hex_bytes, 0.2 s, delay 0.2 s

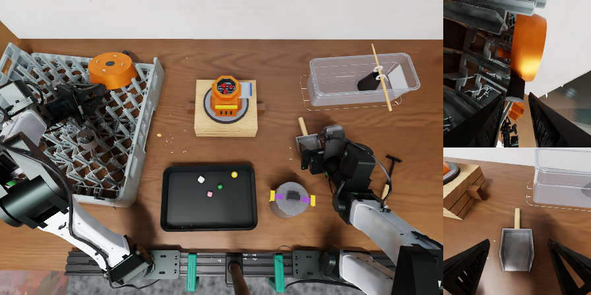R 274 724 264, -15 58 80, 98 -2 19, 89. L -368 669 410, 58 39 72, 2 -88 47, 34. Camera 789, 0 94 33, 100 0 0

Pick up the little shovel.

7CE8028517F27F78070047A68907588057FA88A9ED
